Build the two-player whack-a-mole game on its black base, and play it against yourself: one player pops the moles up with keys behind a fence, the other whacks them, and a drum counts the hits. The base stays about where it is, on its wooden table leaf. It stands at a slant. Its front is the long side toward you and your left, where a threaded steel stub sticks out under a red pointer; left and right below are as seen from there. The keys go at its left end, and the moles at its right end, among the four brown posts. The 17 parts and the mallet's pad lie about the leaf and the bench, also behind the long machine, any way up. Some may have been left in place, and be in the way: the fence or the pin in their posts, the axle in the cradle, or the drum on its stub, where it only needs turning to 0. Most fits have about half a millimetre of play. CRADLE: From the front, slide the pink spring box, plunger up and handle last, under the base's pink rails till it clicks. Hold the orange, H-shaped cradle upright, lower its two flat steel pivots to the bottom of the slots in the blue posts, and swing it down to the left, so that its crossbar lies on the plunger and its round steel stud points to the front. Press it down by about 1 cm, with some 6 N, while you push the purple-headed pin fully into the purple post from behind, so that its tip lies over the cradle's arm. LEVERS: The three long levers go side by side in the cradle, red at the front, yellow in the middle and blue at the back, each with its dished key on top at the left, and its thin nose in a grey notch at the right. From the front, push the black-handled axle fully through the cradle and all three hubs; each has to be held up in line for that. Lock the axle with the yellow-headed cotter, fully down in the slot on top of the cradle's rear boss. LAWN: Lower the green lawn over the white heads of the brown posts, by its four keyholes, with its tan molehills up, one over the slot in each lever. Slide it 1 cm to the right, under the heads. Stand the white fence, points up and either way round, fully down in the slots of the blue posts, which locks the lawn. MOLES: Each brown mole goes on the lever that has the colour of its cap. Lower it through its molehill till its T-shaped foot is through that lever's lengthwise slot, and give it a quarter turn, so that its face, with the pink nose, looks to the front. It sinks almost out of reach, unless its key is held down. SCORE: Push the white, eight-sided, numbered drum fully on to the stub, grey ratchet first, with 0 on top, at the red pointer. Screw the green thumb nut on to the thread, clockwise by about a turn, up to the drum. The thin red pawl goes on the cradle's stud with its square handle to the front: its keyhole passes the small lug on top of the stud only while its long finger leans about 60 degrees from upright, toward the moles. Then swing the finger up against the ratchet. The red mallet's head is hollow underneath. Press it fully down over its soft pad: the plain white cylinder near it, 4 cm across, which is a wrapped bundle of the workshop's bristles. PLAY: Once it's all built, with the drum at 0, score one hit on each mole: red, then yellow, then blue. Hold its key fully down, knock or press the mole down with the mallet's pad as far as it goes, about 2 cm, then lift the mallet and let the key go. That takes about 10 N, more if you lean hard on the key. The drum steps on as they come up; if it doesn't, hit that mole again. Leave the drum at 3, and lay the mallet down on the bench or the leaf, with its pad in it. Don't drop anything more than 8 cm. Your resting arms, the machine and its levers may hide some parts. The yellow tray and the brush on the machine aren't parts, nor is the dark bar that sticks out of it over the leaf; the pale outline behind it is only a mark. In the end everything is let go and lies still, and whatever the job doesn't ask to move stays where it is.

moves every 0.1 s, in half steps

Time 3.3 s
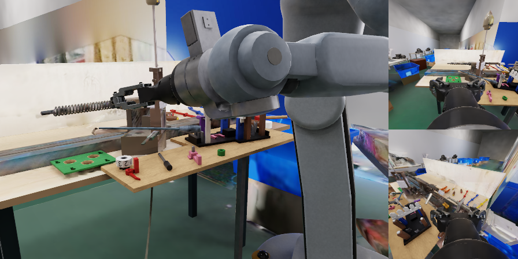C514 R552514570419557514518502598103e685473504 L465517397436525572574497567104e596501377

R501500469502490499500 L511504510492510502500
R501500439503478498500 L522506522482520506500
R502502441501480497500 L518504519484518505500e507458440
R500512444501484502500e521458500 L516502519488518503500e509448432
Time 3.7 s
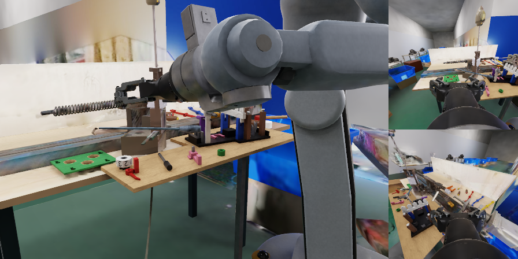C514 R552514560418557506507500600103e688468503 L468518401443530576581506559104e596497371

R498520434502482508500e518456492 L522510517483520503500
R502528427502482508500 L518506519484520505500
R493534432498482504500 L516506519484518505500e494458450
R484534433497482502500 L515504517484518505500e494450441
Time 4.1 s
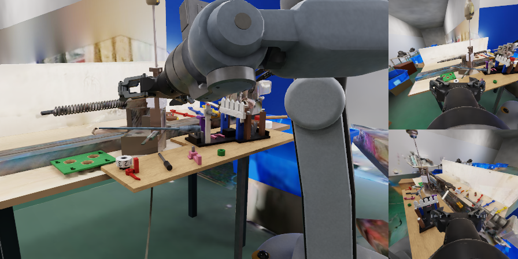C514 R552519547415553496494499600103e690462503 L471519404452537579587515546104e595490361

R476530435497480502500 L520508518483520503500
R475528433496480500500 L516506519484520505500
R472524433497478499500 L514504520484520505500e482460457
R473522430496476498500 L513506518484520505500e481452451
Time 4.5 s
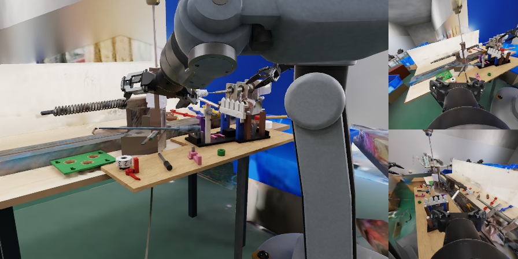C514 R547524533417553482480501598103e689465509 L474520407461545580592522532104e592482353

R473518430495476499500 L516508519484520505500
R474518432496476500500 L513508518484520505500
R476518431496476500500 L513506518484520505500e475464466
R476514431496474500500 L511506519482522506500e470454460
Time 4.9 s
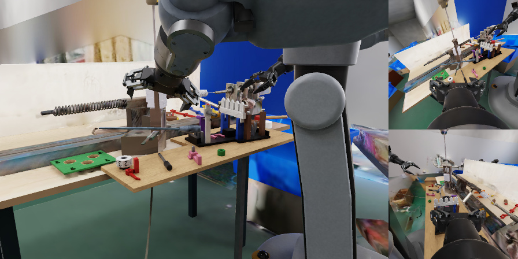C514 R543527520421552467463504593103e686470518 L476521411471553579595528516104e587476346

R475512429497474502500 L517510520480524505500
R482510450497482502500 L512504516484518505500
R487508461497488502500 L511504519484520505500
R486506464497488502500 L515510521479526508500e457458470
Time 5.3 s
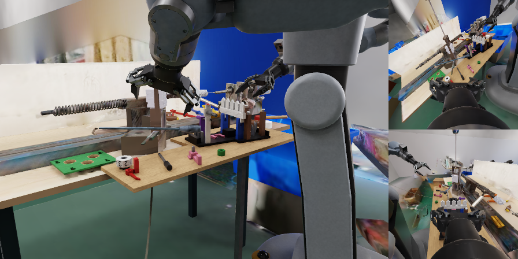C514 R539529510425550456452505588103e683475524 L478523414480563575594533498104e580470341

R490504476498490501500 L515510526477530509500e448452466
R498502492 L519512524476530507500
L517512525476530507500
R502502496 L518512527476530507500
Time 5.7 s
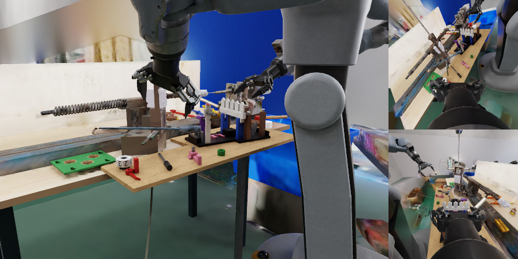C514 R538529508426549454450505586103e681477526 L481526419491575566589535472104e570462336

L518514527476530507500
L518512527476530507500e434456483
L518514527476528507500e431452485
L521518527476528507500
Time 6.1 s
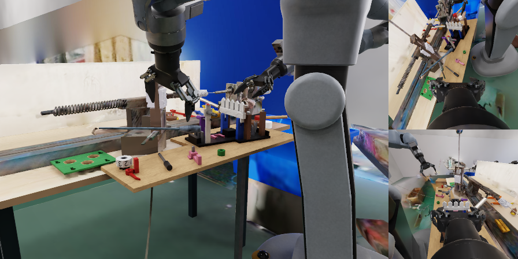C514 R539529508426550454450505586103e681477526 L484529424499585552579533449104e556454333

L523520528478530506500
L523518528478530506500
L523522531476528507500
L525524532476530507500
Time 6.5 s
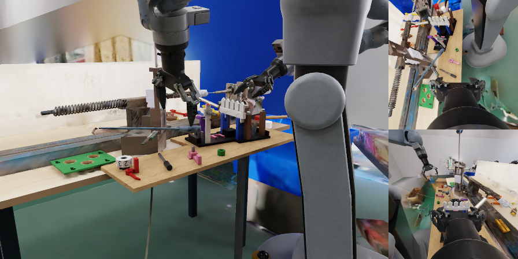C514 R539529508426550454450505586103e681477526 L488534429503593537565526429104e539443334

L530526531476530507500
L530530531476530507500
L534536534475530505500
L537544532475528505500
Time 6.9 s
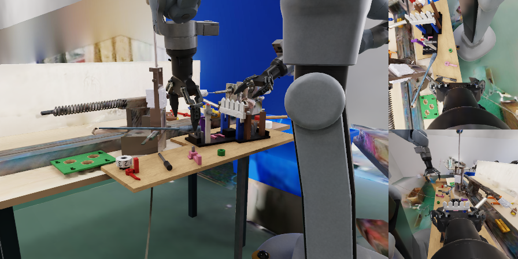C514 R539529508426550454450505586103e681477526 L493540437503598520548516414104e512424346

L528530516483518503500
L526526513488514500500
L517528518490512503500
L518528519490514503500
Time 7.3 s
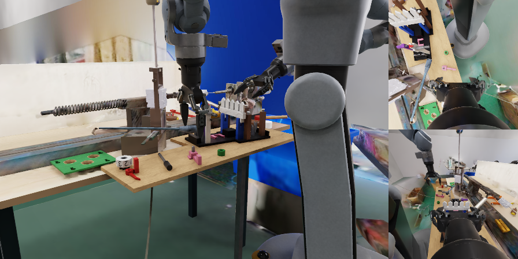C514 R539529508426550454450505586103e682477526 L497546440503599510538508408104e496416361

L517524513489510502500
L509514511494506501500
L505512509497504502500
L504514507497504502500
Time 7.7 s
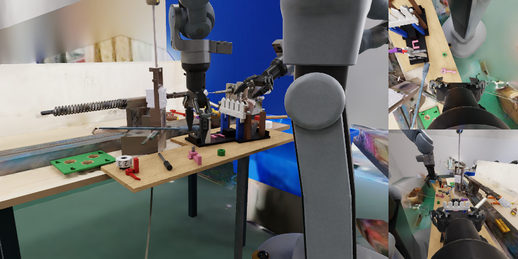C514 R539529508426550454450505586103e682477526 L500550442502600505534504406104e490416370

L505514509
L504512507497504499500
L503512505496504500500
L504512507
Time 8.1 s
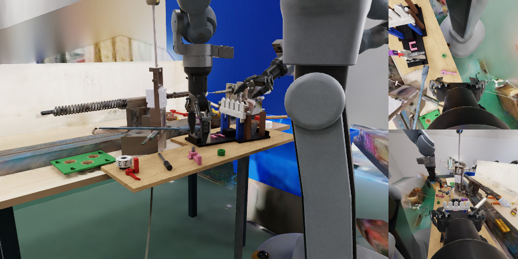C514 R539529508426550454450505586103e682477526 L501552443502600503531502405104e487417375

L503508505498502501500
L502504503
hold
hold
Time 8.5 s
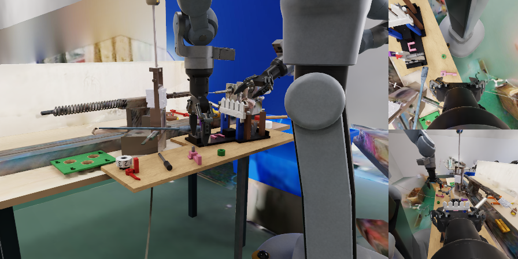C514 R539529508426550454450505586103e681477526 L501553443502600502530502405104e485418377

hold
hold
R487510494500500500460
R478518490500500500460
R474518492501502502460
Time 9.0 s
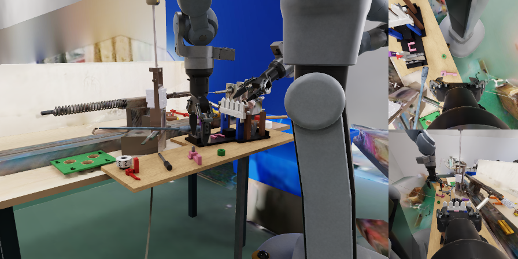C514 R537531506427550453449505586069e680479527 L501553444502600503530502405104e485418377

R478516494498502501460
R483512494498502501464
R488506500500502500475
R490504499500502500490
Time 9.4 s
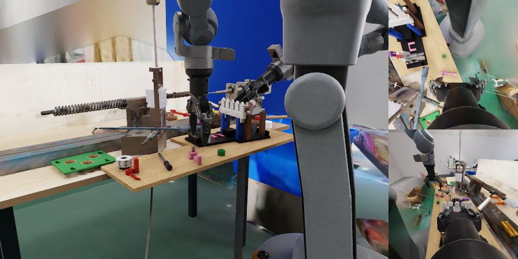C514 R534534505427550453449506586028e677482527 L501553444502600503530502405104e485418377

R486504499
R485506497
R485506497
R486506496
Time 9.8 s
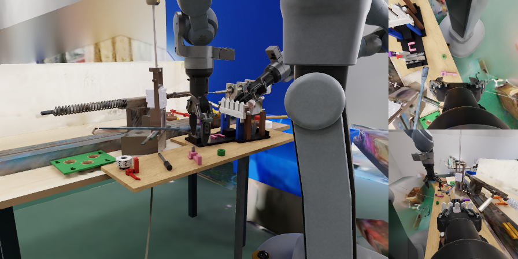C514 R532535504427550454449506586027e676484527 L501553444502600503530502405104e485418377

R490502499501502502474
R494500501501502502474
R497498499498500501482
R497500499498500501482
R497500499498500501482
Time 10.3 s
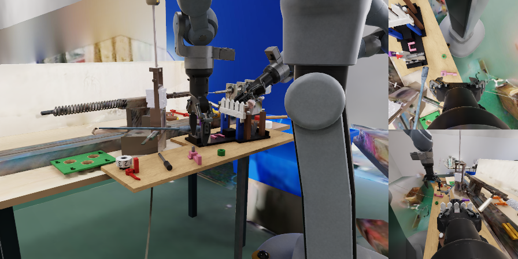C514 R531535504426550454450505586020e675485526 L501553444502600503530502405104e485418377

hold
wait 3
R500484500
R500470500
R497458499
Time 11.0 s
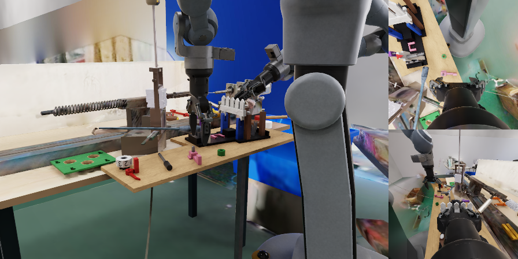C514 R531532504426550454450506586020e676484527 L501553444502600503530502405104e485418377

R498458501
R500452504512490509490
R504448507522478515490
R506454510525474515490
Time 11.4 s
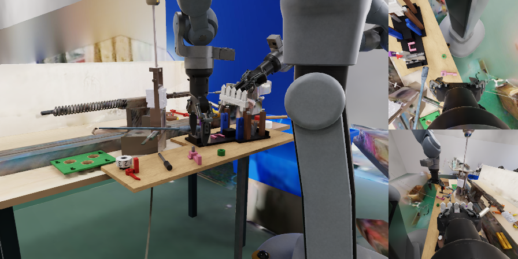C514 R533524504428550451441495581020e677481532 L501553444502600503530502405104e485418377

R506462510525474515490
R507468512526474517490
R507470512524474518490
R509474511525474515490
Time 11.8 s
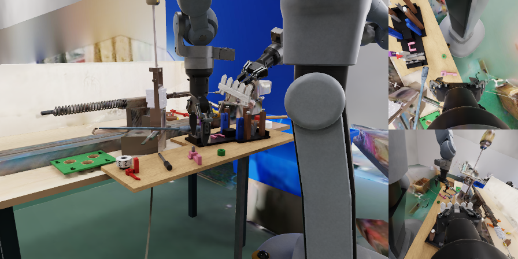C514 R536519506432551446429474566020e676477541 L501553444502600503530502405104e485418377

R512478512525474515490
R512478512525474515490
R513484514525476515490
R513484511525474515490
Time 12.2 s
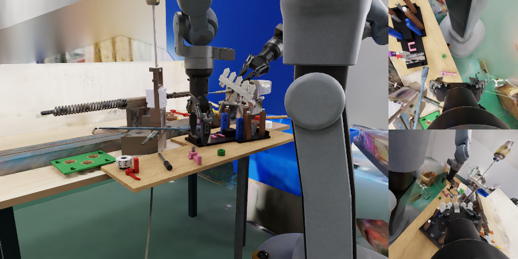C514 R539517508437553443422456545020e676472548 L501553444502600503530502405104e485418377

R515484510525474515490
R514486513525474515490
R518488511525474515490
R519490512525476515490
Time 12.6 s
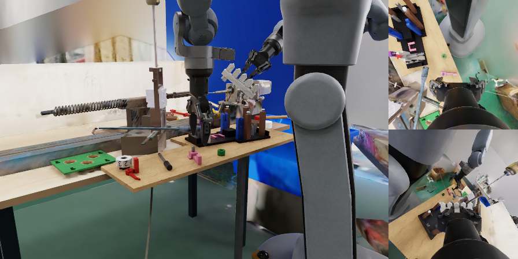C514 R544516511442557442422442521020e675468553 L501553444502600503530502405104e485418377

R519490512525476515490
R520490511525474515490
R520492511527474514490
R522496510527476514490
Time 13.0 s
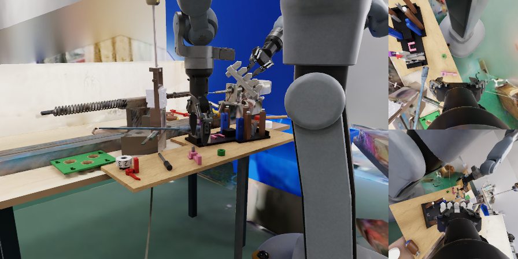C514 R548516514446562442426433498020e676465554 L501553444502600503530502405104e485418377

R521496508525476515490
R521498508525474515490e507474508
R521498508525476515490e509468511
R526502505524474514490
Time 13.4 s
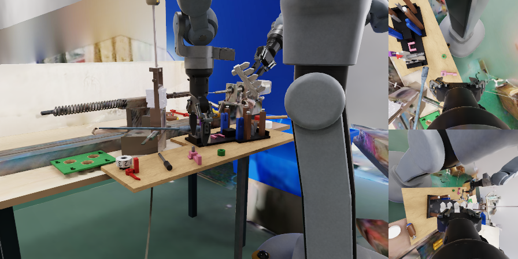C514 R553517517450567446436429471020e678461555 L501553444502600503530502405104e485418377

R526504505522474515490
R523506507522476515490e502394552
R532512502522476510490
R528512500519480510490
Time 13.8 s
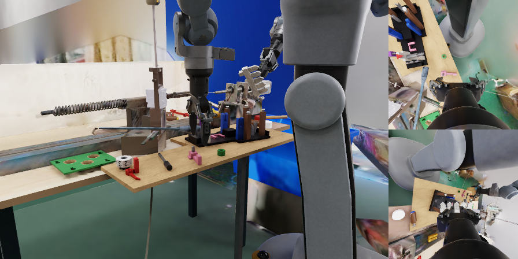C514 R558520521453572450451431447020e679445561 L501553444502600503530502405104e485418377

R525510499519480510490e501448513
R526514501522476510490e501452509
R528518500523474512490
R529522502524474514490
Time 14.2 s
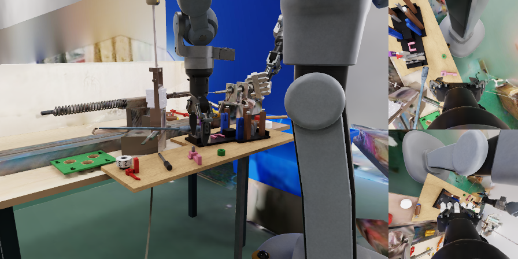C514 R564525523455577455468439428020e679437562 L501553444502600503530502405104e485418377

R527522503524476514490
R526526501523476512490e498456508
R525528499523476512490e489444520
R530534499522472510490
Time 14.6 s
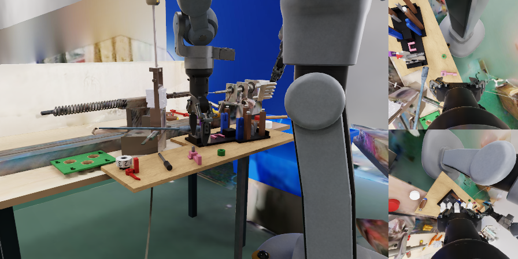C514 R568531526455581462488452413020e679430562 L501553444502600503530502405104e485418377

R527536498522474510490
R524542502525474511490
R525544499524474509490e483480519
R523546500522474510490e479488524
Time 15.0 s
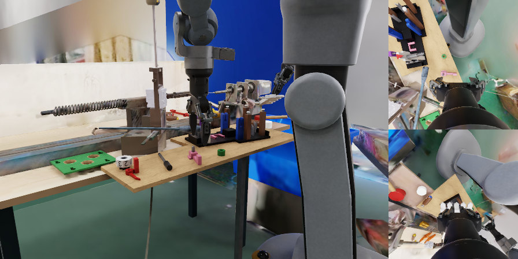C514 R571538528455583468506467406020e677427565 L501553444502600503530502405104e485418377

R523552503524474509490
R521558504523474507490
R518560503523474507490
R516566507523476507490e455518545
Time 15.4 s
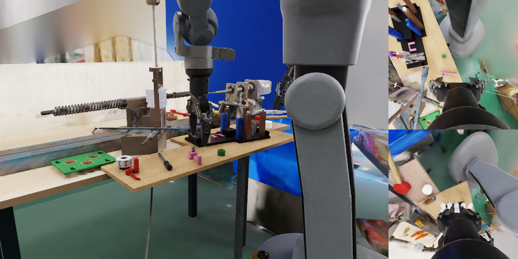C514 R573549531454585475526487404020e670426573 L501553444502600503530502405104e485418377

R515562505519478505490e448520546
R507550508516484504490
R503540505511488503490
R504534502508490502490
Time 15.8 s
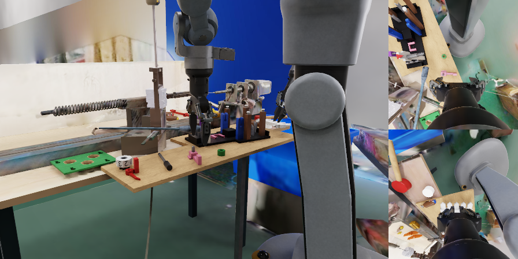C514 R575560532453586480539500408020e657429583 L501553444502600503530502405104e485418377

R502528503507492500490
R503522501504492500490
R500512500
R503512501
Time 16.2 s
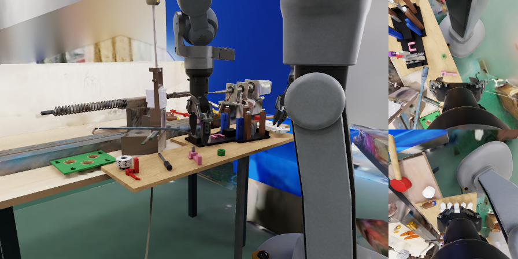C514 R574563533454587481542503409020e647429589 L501553444502600503530502405104e485418377

R503512498
R502512499
R502512499e455502517
R502514499
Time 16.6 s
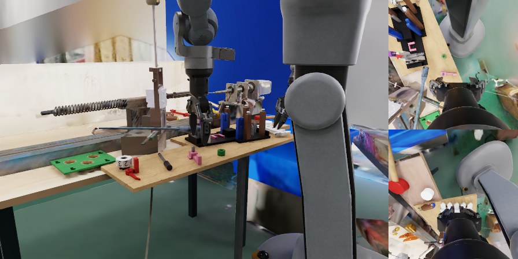C514 R575565533454587481542502409020e640429592 L501553444502600503530502405104e485418377

R500512500
R502506499
hold
hold
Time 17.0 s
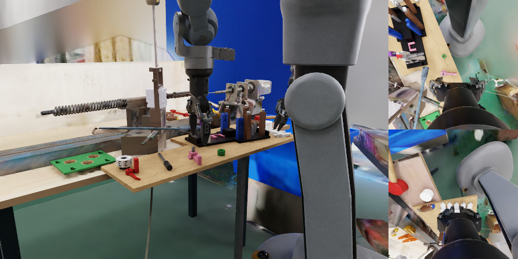C514 R575567533454587481542502410020e636430594 L501553444502600503530502405104e485418377

hold
R497500499501500502514
R497500499501500502509
R499500498500500500507
hold
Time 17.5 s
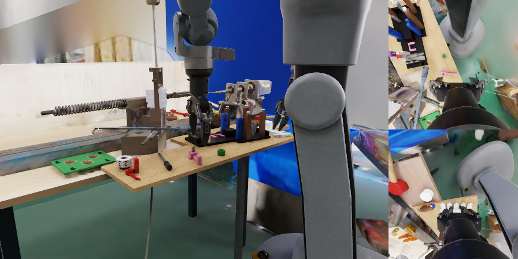C514 R575567533454587481542503409028e635430594 L501553444502600503530502405104e485418377

hold
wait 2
L499522503500500500460
L499542505501500502460
L502546503500500500460
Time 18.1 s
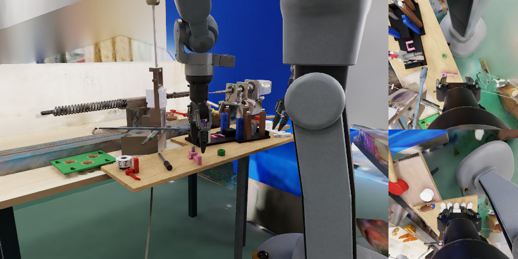C514 R575567533454587481542503409028e637430593 L501558444501600503530503405069e484420379

R504488502 L503530501500500500463
R506480503 L498516501500500500475
R508478502 L500510500500500500487
R505480501 L498508501
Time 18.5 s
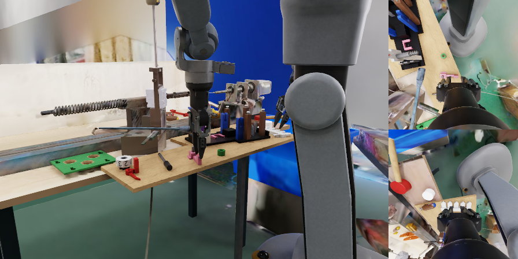C514 R577564534454587481543503410028e649429588 L501562445501600503530503405039e482423381

R503484501 L500508500
R498484501e562504459 L500506500
R501484502e552500465 L500506500
R501484502499500503500 L500506500
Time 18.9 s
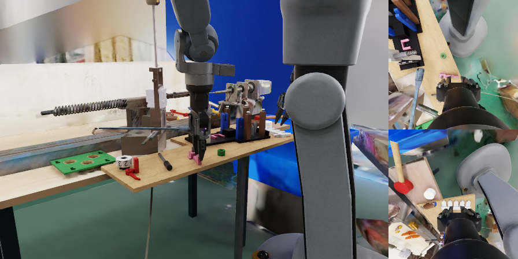C514 R577561534454587481543503410028e662430580 L501563444501600503530503405039e482424382

R503488501 L500506500
R504496500 L501502502500500500461
Re497496502 L499500503500500500461
L498500501500500500473
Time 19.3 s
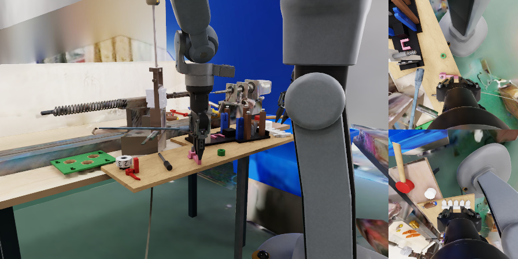C514 R578560534453586481543503410028e664429578 L501564445501600503530503405018e482424382

L500500500500500500484
L502500499500500500484
L502500499500500500484
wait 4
R479470500501510497500 L502478499
R458442504500522496500 L502456499
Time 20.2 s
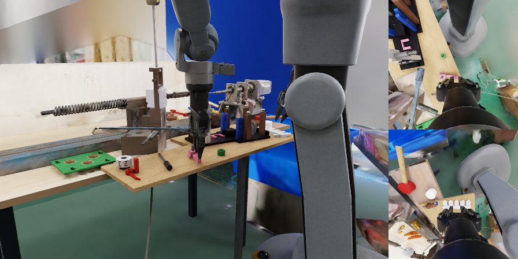C514 R576557535455588484538502408028e665429577 L501561444501600503530502405018e483423381

R429418505499530498500 L506432510503500498490
R418414511499532498500 L514418515508500498490
R410414516497532502500 L521402527509502499490
R409420523494532506500e468514525 L530394536509502499490
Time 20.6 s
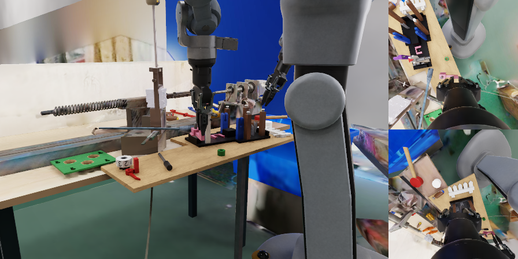C514 R562541538454589493513499401028e667433576 L504544447502600506530505405018e488415374

R410430532494530506500e453502539 L542398552506500499490
R412436535491528505500 L550408559502498499490
R422448536492524507500 L550444561501498497490
R430458539495520507500 L548474558501496495490
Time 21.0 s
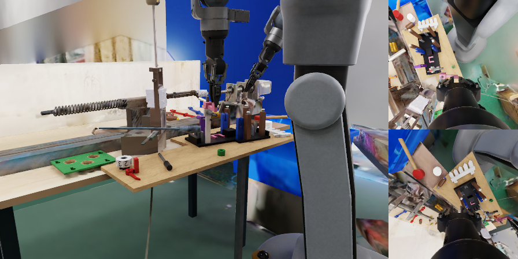C514 R547530543450587496493492401028e657433583 L514529458504600508534506406018e487410378

R437466535493520504500 L547490553500496493490
R459478524498512504500 L528494537
R458480527499510503500 L523514535504496495490
R449478527494516501500 L529534541505490493490
